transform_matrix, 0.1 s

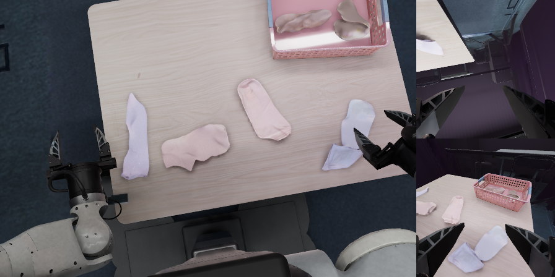R 246 -401 149, 74 31 -60, 37 -93 -1, 80. L 345 263 132, 97 11 -23, -7 98 20, 75. Camera 139 -5 1077, 15 -3 -99, -17 -99 0
right matrix: 0.562 0.374 0.738 0.246 0.215 -0.928 0.306 -0.401 0.799 -0.013 -0.601 0.149; gripper: 0.080
left matrix: -0.248 -0.066 0.967 0.345 0.180 0.977 0.113 0.263 -0.952 0.202 -0.230 0.132; gripper: 0.075

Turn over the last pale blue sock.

right matrix: 0.564 0.391 0.728 0.251 0.226 -0.920 0.319 -0.398 0.795 -0.016 -0.607 0.145
left matrix: -0.247 -0.066 0.967 0.345 0.178 0.978 0.113 0.263 -0.952 0.200 -0.230 0.132; gripper: 0.076
